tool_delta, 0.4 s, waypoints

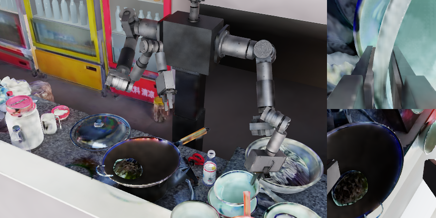R 23 986 1458, 16 73 -67, 27 -68 -68, 66. L 381 1134 1116, -28 96 -8, -91 -29 -29, 9. Camera 1381, 0 56 83, 100 0 0

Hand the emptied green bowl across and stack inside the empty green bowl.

R502498501500500500501 L500499510498501501491
